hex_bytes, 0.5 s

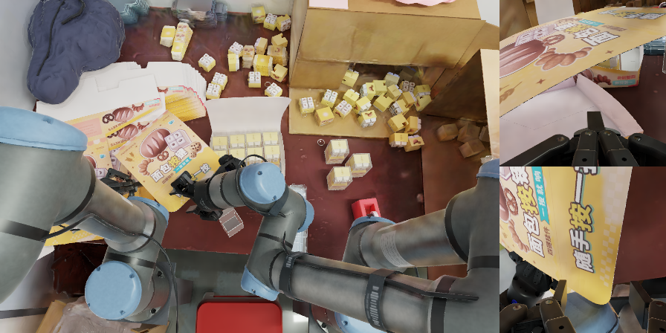R -162 795 213, -65 76 9, 58 57 -58, 58. L -292 877 285, 87 31 38, 34 16 -93, 0. Camera 968, 1 93 36, 100 -1 0

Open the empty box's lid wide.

82A80385A8097FD8025557DA80A843800800800FFE
